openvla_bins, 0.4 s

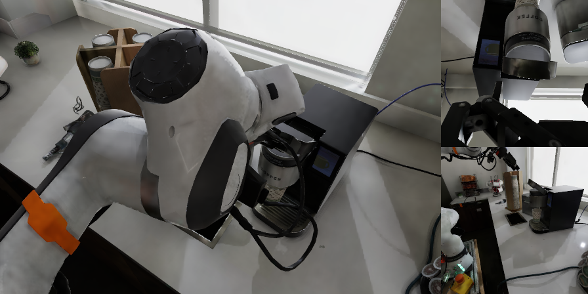R 83 -19 537, 37 14 92, -82 -43 39, 88. Camera 866, 0 -66 -75

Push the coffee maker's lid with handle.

123 131 123 129 128 128 255
